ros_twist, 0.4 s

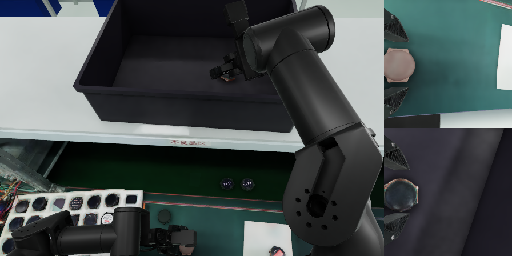R 687 -170 489, 56 26 -79, 42 -91 0, 70. L 249 -55 26, 2 -42 -91, -100 -6 0, 73. Camera 144 -139 1017, 53 9 -84, 8 -99 -6

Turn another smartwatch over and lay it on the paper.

right_twist: {linear: {x: -0.079, y: -0.003, z: 0.147}, angular: {x: 0.12, y: -0.24, z: 0.05}}
right_gripper: {position: 0.071}
left_twist: {linear: {x: 0.001, y: 0.001, z: -0.020}, angular: {x: 0.00, y: 0.00, z: 0.00}}
left_gripper: {position: 0.070}
